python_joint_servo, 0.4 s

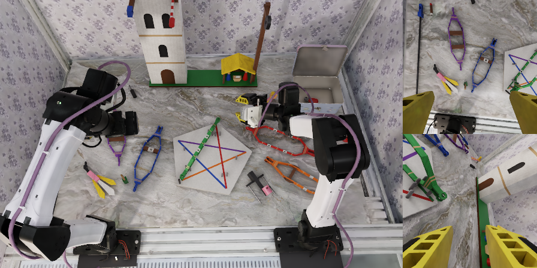R joints 6 109 54 23 -53 -82, 426 -120 102, 41 85 -33, 64 0 77, 40. L joints -19 75 88 -82 -9 -22, 256 252 260, 37 4 -93, 11 -99 0, 93. Camera -152 2 953, 49 1 -87, -1 -100 -2
right.servo_j([0.113, 1.908, 0.939, 0.398, -0.923, -1.426])
right.gripper.move(0.040)
left.servo_j([-0.327, 1.313, 1.532, -1.438, -0.150, -0.379])
left.gripper.move(0.093)

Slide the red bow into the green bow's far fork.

right.servo_j([0.045, 1.886, 1.031, -0.003, -0.777, -1.321])
